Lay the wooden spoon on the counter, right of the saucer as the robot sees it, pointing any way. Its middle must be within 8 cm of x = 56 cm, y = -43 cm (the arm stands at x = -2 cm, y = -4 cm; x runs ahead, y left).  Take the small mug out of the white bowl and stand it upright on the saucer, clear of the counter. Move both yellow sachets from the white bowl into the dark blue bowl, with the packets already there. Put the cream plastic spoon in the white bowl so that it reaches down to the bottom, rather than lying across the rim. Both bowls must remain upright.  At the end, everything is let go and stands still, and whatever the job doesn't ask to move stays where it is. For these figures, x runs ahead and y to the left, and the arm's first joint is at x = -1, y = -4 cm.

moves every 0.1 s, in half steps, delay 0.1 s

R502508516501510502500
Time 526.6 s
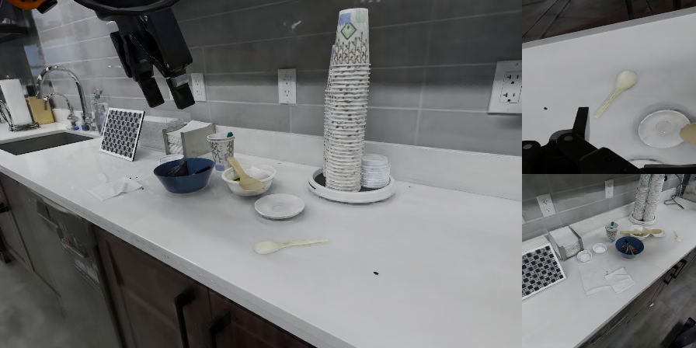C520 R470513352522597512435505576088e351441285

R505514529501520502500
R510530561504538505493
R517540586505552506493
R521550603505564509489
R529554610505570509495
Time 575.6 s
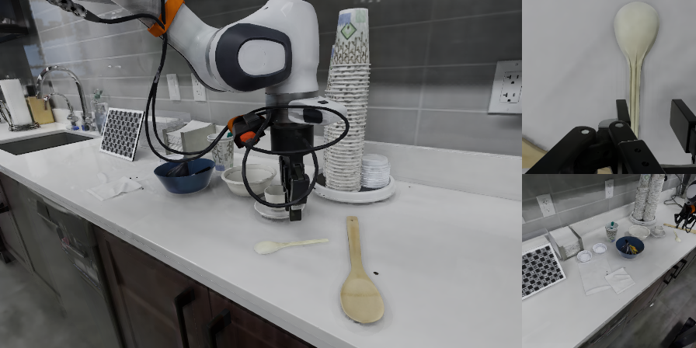C520 R512567378500600500488500599036e414450332

hold
hold
hold
hold
hold
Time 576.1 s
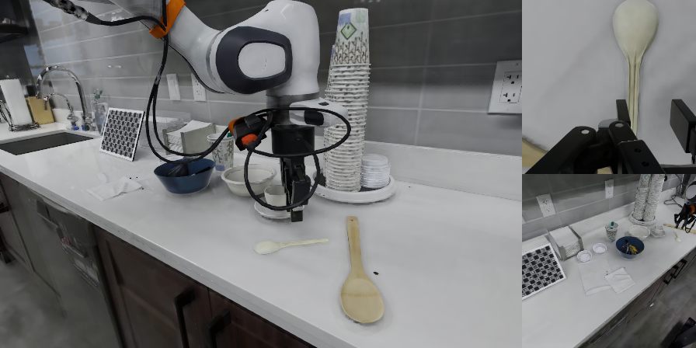C520 R512567379500600500487500599036e414450332

hold
R496522495
R494544492
R494566492
R491578492
R493570495
R495558497
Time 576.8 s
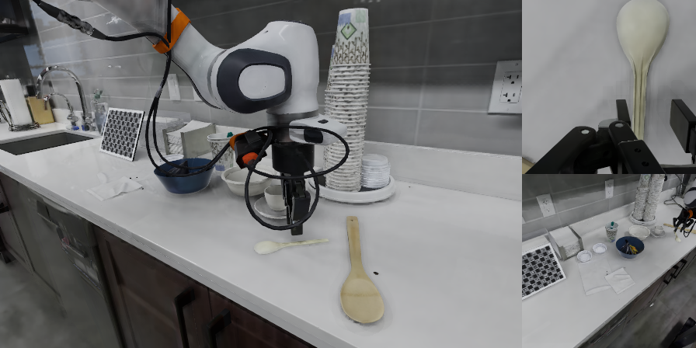C520 R512576378501600500488500599036e416452334

R495538497
R495524497
R495518497
R495516497
R493514498
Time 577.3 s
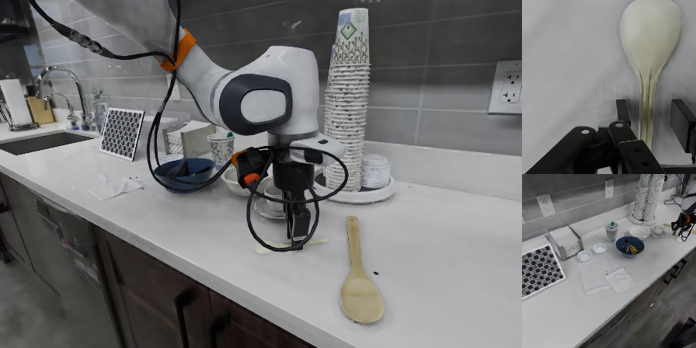C520 R512582378501600500488500599036e419455335

R493510498
R492508496
R492508496
R492508496501500502480
R492508496501500502480
R492508496500500503466
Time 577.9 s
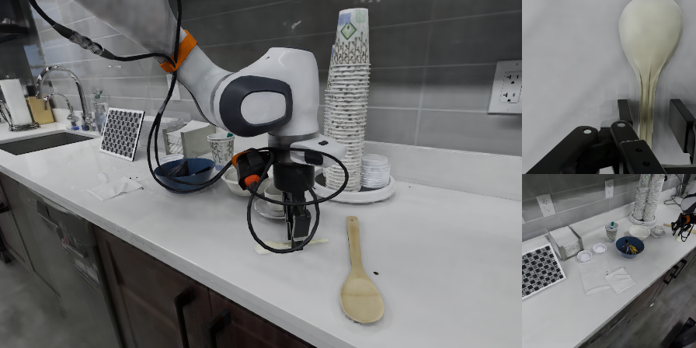C520 R513583378501600500488500599034e419455335

R491510495500500503477
R491510495500500503486
R491510495500500503488
R491510495500500503488
R491510495500500503488
R491510495
R491510495
R491510495
R491510495
R491510495
R491510495
R491510495
R491510495
R491510495
R491510495
R491510495
R491484495
R491460495
R491410495500500497490
R492360496499500493490
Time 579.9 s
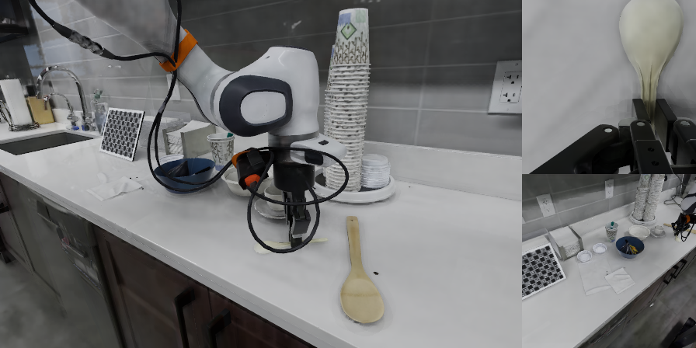C520 R513582378501600501488500599012e418454335

R486336521500500487490
R477334544499500483490
R462378590498500478490
R452422626497502477490
R449458651497504477490
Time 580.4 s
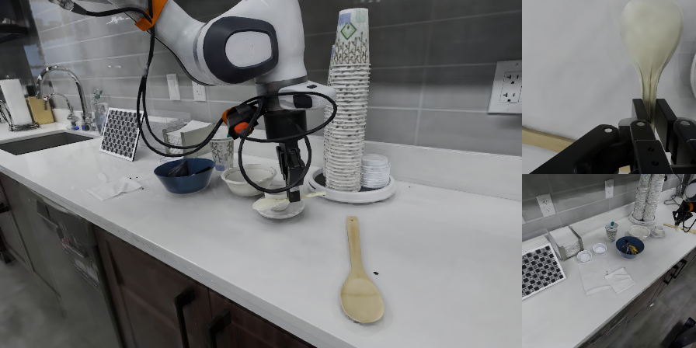C520 R512560388510599504486498599012e409448333

R456476663498504476490
R466480666500504474490
R479480666502504473490
R490478670502506470490
R493476674502506470490
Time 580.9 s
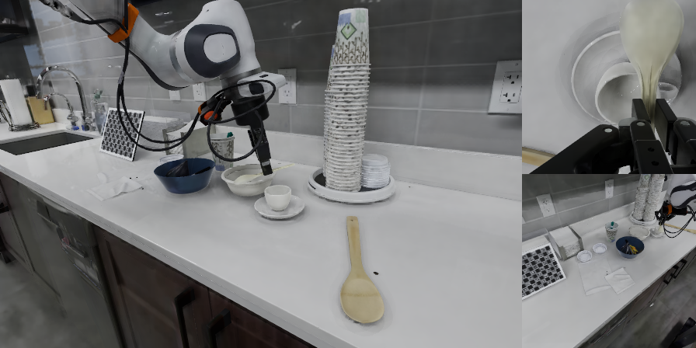C520 R500558415521598504485499599012e405448339

R497484669502506470490
R501492661503506472490
R514524620503506469490
R523552584504506466490
R531560545503504472490
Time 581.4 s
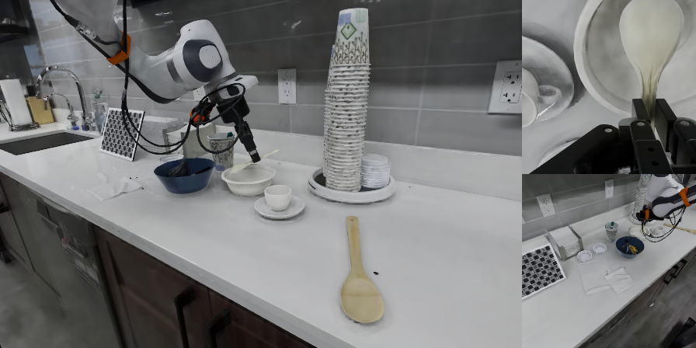C520 R493561446536593506486500599012e404456353

R530556525503504478490
R527538514503504485490
R523522513503504488490
R517500512503504490490
R513494510501504492490
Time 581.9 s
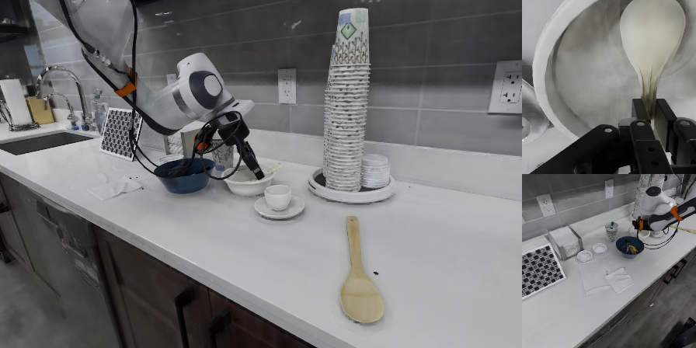C520 R496573449544590506486500599012e405462360

R512494508501504494520
R512494508501502494520
R512494508501502494520
R513490510502502493511
R514484512502502493500
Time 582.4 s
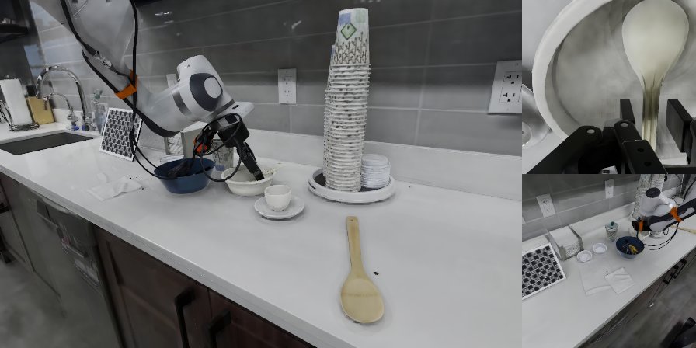C520 R496575448544590506486501599031e405462361

R510484510
R506488508
R502494503
hold
hold
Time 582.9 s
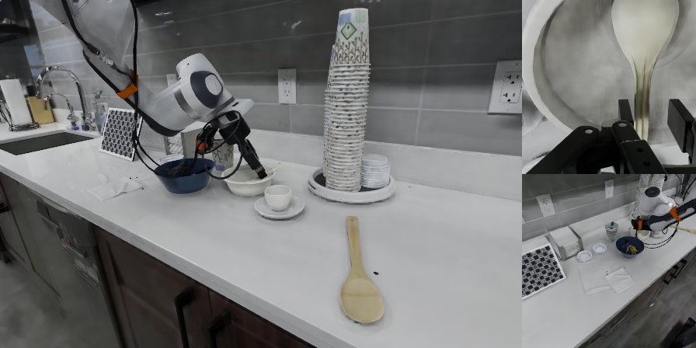C520 R497572450547588507487499599033e405462361

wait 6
R486476498
R473454496
R455418492498502501519
R439388485498502501519
R435386480498502501535
R435400473500500503525
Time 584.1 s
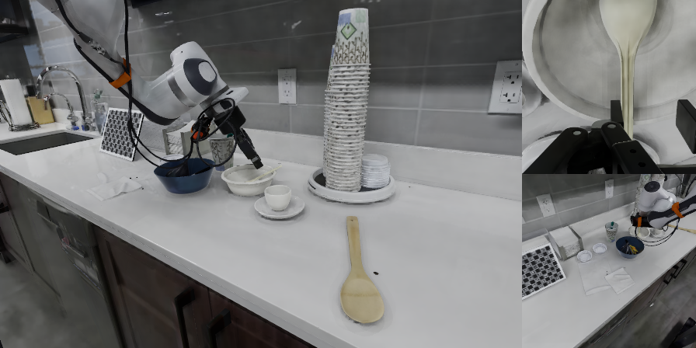C520 R495565452548588506487500599044e403460360

R449438469498500504516
R463472470498500504506
R476494473
R480504478
R482504481
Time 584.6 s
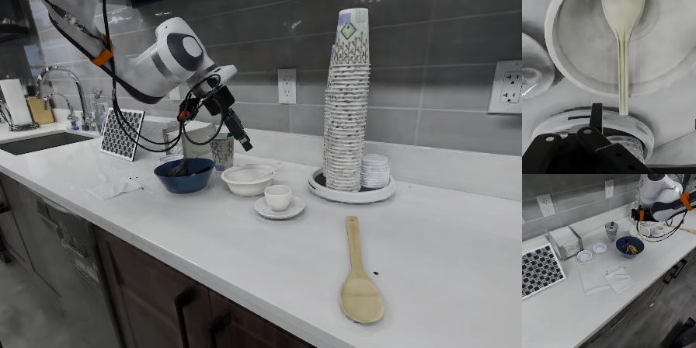C520 R489552451548587506488500599070e398453354

R485500484
R487496487
R488494492
R492494496
R496498498
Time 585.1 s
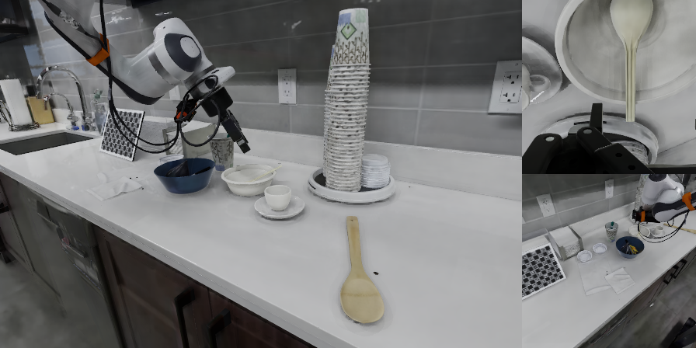C520 R487553449547588505488500599070e397452353

hold
hold
R504504502
R504502502
R504502502
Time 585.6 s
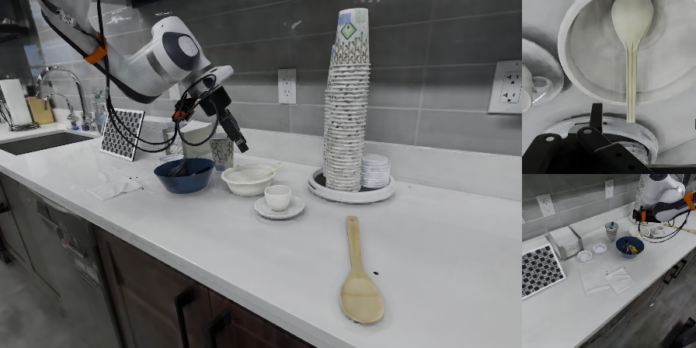C520 R486552448547588506487500599070e397451352

R502502503
R502502503
R502502503
R502502503
R502502503
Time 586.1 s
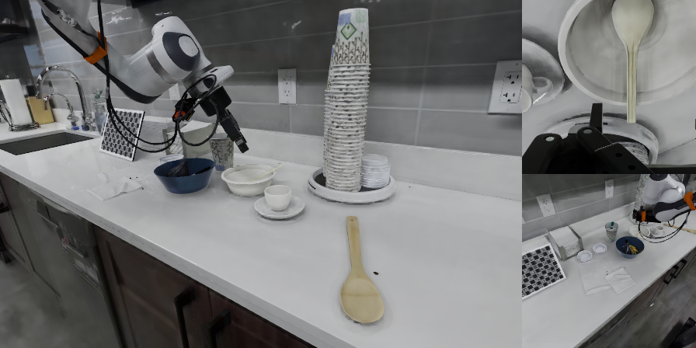C520 R486552448547588506488500599070e397451352

R502502503
R502502503
R502502503
R502500503
R502500503
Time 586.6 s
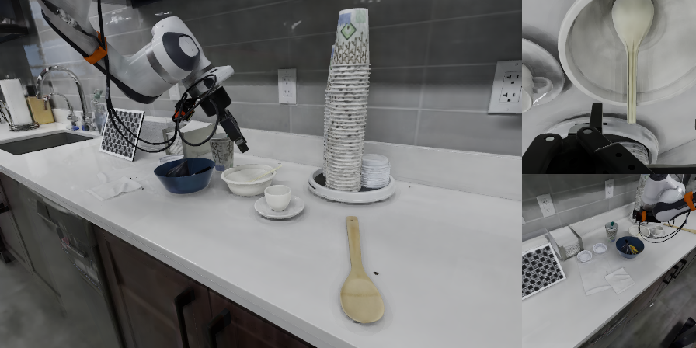C520 R486553448547588506488500599070e397451352

R502500503
R502500503
R502498503
R502498503
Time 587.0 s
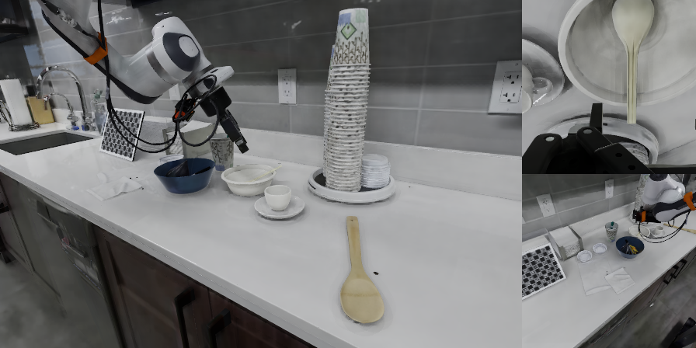C520 R486553448547588506488500599070e397451352

done
